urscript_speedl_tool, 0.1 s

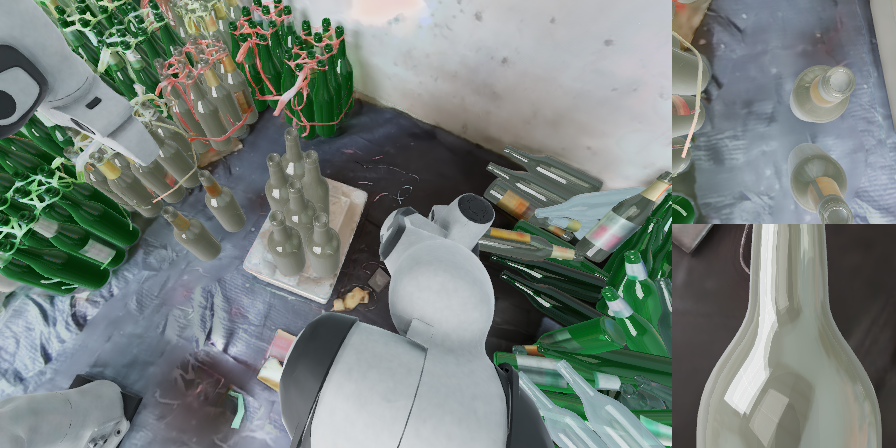R 262 794 264, 0 100 0, 8 0 100, 78. L -383 461 355, -1 100 0, 87 0 -49, 51. Camera 866, 0 91 41, 100 0 0

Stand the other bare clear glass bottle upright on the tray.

speedl(in_tool([0.010, 0.004, 0.079, 0.00, 0.00, 0.00]), a=5) # right
rq_move(1) # right
speedl(in_tool([0.000, 0.000, 0.000, 0.00, 0.00, 0.00]), a=5) # left
rq_move(85) # left
